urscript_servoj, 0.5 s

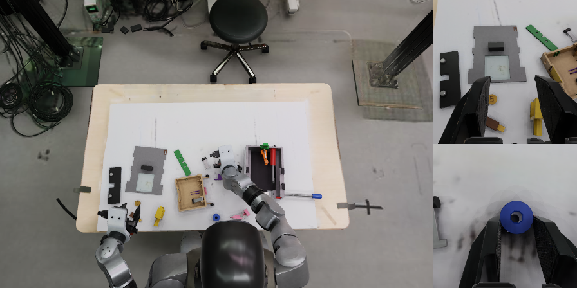R joints -52 -2 47 52 59 23 -30, 360 -5 12, 61 9 -78, 18 -98 2, 25. L joints 32 24 51 -40 -25 46 -48, 170 288 171, 81 -16 -56, -17 -99 3, 39. Camera 65 38 1115, 31 -1 -95, -1 -100 1
servoj([-0.9083, -0.0272, 0.8178, 0.9101, 1.0356, 0.4048, -0.5268]) # right
rq_move(177) # right
servoj([0.5630, 0.4226, 0.8828, -0.6966, -0.4403, 0.7954, -0.8457]) # left
rq_move(135) # left

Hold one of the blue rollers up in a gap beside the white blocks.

servoj([-0.9195, -0.0146, 0.8268, 0.8862, 1.0288, 0.4052, -0.5290]) # right
rq_move(255) # right
rq_move(133) # left
